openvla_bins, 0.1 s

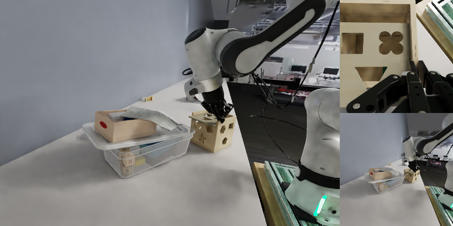R 202 25 704, 39 72 57, 65 22 -72, 10. Camera 358, 7 -95 -29

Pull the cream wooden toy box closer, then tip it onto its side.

130 128 127 129 125 127 1
